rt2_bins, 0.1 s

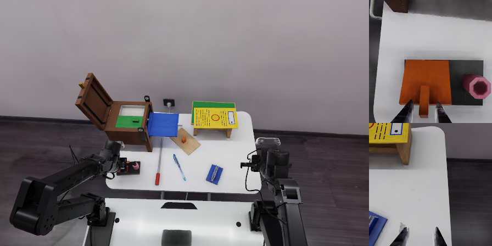R 200 -306 229, 74 -1 -68, -1 -100 0, 22. L 220 273 78, 40 3 -91, 9 -100 0, 21. Camera -185 -49 1007, 57 4 -82, 3 -100 -2

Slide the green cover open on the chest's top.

0 128 128 128 128 128 128 189 128 128 128 128 128 128 190
